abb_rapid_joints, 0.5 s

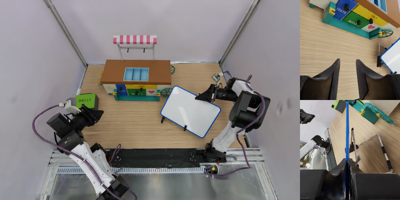R joints -22 107 74 -86 -81 -66, 300 -256 176, 31 94 -14, 54 -29 -79, 6. L joints 44 29 40 -49 55 -7, 192 293 222, 90 -27 -34, -2 -81 59, 28. Camera -116 13 863, 51 2 -86, -1 -100 -2
T_ROB_R: MoveAbsJ [-22.4,107.2,74.2,-86.0,-80.7,-65.9], vmax, fine, tool0;
T_ROB_R: g_MoveTo 5.7;
T_ROB_L: MoveAbsJ [44.2,28.6,40.2,-48.6,54.9,-7.1], vmax, fine, tool0;
T_ROB_L: g_MoveTo 28.2;

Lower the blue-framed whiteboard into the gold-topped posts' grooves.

T_ROB_R: MoveAbsJ [-22.4,107.2,74.2,-85.9,-80.7,-66.2], vmax, fine, tool0;
T_ROB_R: g_MoveTo 0.0;
T_ROB_L: MoveAbsJ [-13.4,14.7,33.4,-39.8,4.1,-32.6], vmax, fine, tool0;
T_ROB_L: g_MoveTo 27.9;
